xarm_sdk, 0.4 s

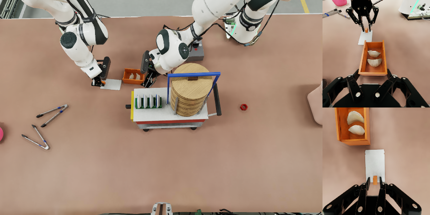R 325 -336 19, 0 6 -100, 99 -10 -1, 36. L 301 -101 15, -7 -61 -79, -99 11 0, 89. Camera 829 27 933, -35 -2 -94, 0 100 -2
right.set_servo_cartesian([324.9, -336.1, 19.2, -179.7, -3.4, 84.2])
right.set_gripper_position(339)
left.set_servo_cartesian([301.4, -101.1, 14.9, 180.0, -38.2, -96.1])
left.set_gripper_position(848)

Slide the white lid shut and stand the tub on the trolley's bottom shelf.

right.set_servo_cartesian([324.5, -336.0, 21.4, -179.7, -3.8, 84.1])
right.set_gripper_position(0)
left.set_servo_cartesian([300.5, -101.2, 14.2, 179.9, -38.1, -96.2])
left.set_gripper_position(471)
